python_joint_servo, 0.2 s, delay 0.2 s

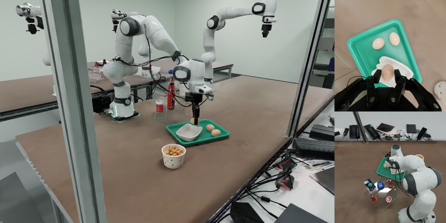R joints -2 18 16 -124 -9 142 -24, 551 139 90, 3 0 -100, 72 -70 2, 42. Camera 1285 -834 614, -66 66 -36, 71 71 1
arm.servo_j([-0.038, 0.318, 0.285, -2.167, -0.162, 2.484, -0.426])
arm.gripper.move(0.042)

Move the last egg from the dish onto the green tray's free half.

arm.servo_j([0.182, 0.395, 0.275, -2.049, -0.161, 2.416, 0.153])
arm.gripper.move(0.002)
